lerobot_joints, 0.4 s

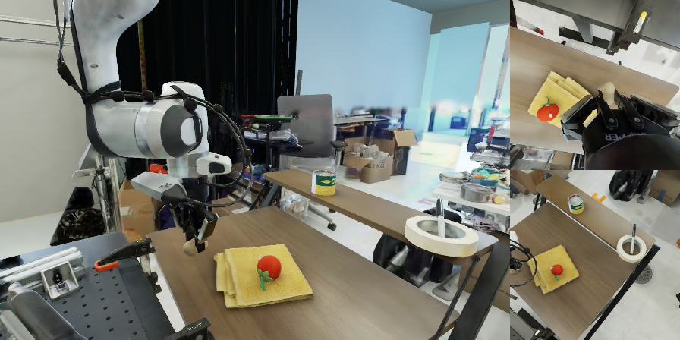R joints 1 31 12 -137 -32 168 26, 452 156 65, 2 1 -100, -29 96 1, 29. Camera 255 -410 391, 52 82 -25, 85 -53 0
{"j1.pos": 1.4, "j2.pos": 31.3, "j3.pos": 11.9, "j4.pos": -137.5, "j5.pos": -31.8, "j6.pos": 168.3, "j7.pos": 26.1, "grip.pos": 33}

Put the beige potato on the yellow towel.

{"j1.pos": -6.9, "j2.pos": 30.3, "j3.pos": 17.3, "j4.pos": -131.9, "j5.pos": -26.7, "j6.pos": 159.6, "j7.pos": 16.1, "grip.pos": 0}
